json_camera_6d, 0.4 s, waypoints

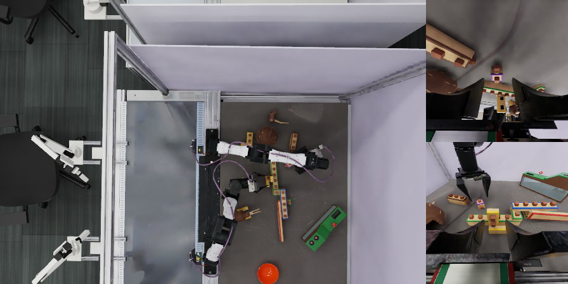R 282 207 1910, 99 -10 -2, 10 99 -2, 52. L 441 114 1943, 3 1 100, 50 87 -3, 67. Camera 2009, -3 -2 -100
{"right": {"position": [0.282, 0.207, 1.910], "rotation": [-0.018, -0.021, -1.000, 0.100, 0.995, -0.023], "gripper": 0.052}, "left": {"position": [0.441, 0.114, 1.943], "rotation": [0.866, -0.500, -0.018, 0.500, 0.866, -0.028], "gripper": 0.067}}

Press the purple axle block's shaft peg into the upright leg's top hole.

{"right": {"position": [0.282, 0.207, 1.909], "rotation": [-0.018, -0.020, -1.000, 0.100, 0.995, -0.022], "gripper": 0.052}, "left": {"position": [0.438, 0.113, 1.942], "rotation": [0.868, -0.496, -0.012, 0.496, 0.868, -0.029], "gripper": 0.049}}
